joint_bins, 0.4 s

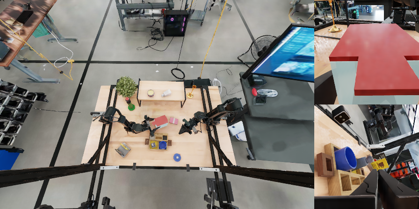R joints 7 86 5 75 -32 -71, -121 -159 129, -61 78 -13, 23 33 92, 0. L joints -17 122 35 77 -40 -6, -31 17 74, 38 -91 -15, -92 -38 0, 70. Camera -302 11 1037, 42 1 -91, 1 -100 0

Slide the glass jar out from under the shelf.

128 128 128 128 128 128 0 127 133 129 132 128 128 192
